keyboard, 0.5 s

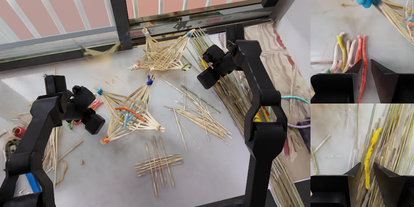R 226 733 442, -20 95 25, 77 -1 64, 25. L -238 739 282, 25 91 33, 78 1 -63, 16. Camera 753, 0 92 39, 100 0 0

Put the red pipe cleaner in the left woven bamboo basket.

R> r3 x25 L> d1 x16
